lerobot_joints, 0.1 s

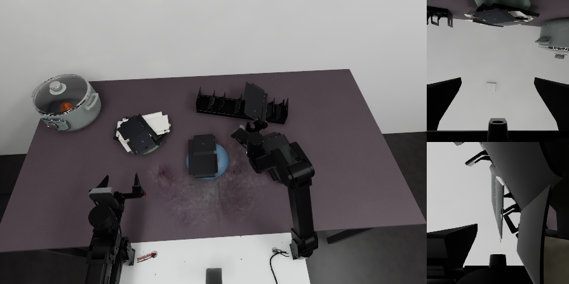R joints 17 126 60 63 26 -56, 546 -203 84, 99 -10 -12, -5 53 -85, 59. L joints -2 4 9 -10 -1 -5, 243 319 183, 99 0 -14, -1 100 -9, 106. Camera -97 -3 986, 51 -1 -86, -3 -100 -1
{"right_j1.pos": 16.9, "right_j2.pos": 126.5, "right_j3.pos": 59.5, "right_j4.pos": 62.7, "right_j5.pos": 26.0, "right_j6.pos": -56.0, "right_grip.pos": 56, "left_j1.pos": -1.7, "left_j2.pos": 4.0, "left_j3.pos": 8.6, "left_j4.pos": -10.1, "left_j5.pos": -0.7, "left_j6.pos": -4.8, "left_grip.pos": 100}

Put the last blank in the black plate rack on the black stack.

{"right_j1.pos": 15.1, "right_j2.pos": 128.9, "right_j3.pos": 65.3, "right_j4.pos": 58.8, "right_j5.pos": 24.0, "right_j6.pos": -56.0, "right_grip.pos": 56, "left_j1.pos": -1.7, "left_j2.pos": 4.0, "left_j3.pos": 8.6, "left_j4.pos": -10.1, "left_j5.pos": -0.7, "left_j6.pos": -4.8, "left_grip.pos": 100}
